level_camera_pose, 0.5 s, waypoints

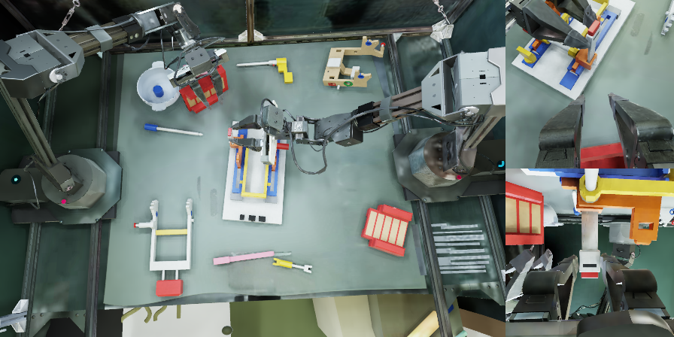R -54 752 288, -96 25 8, -7 5 -100, 23. L -104 746 370, 35 67 -65, -88 0 -48, 25. Camera 861, -1 97 26, 100 1 0
R486688322404525508493505400023 L474687343535567435412500452025

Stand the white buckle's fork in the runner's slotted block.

R487688323403522508493505400000 L474687343535567435412500452026
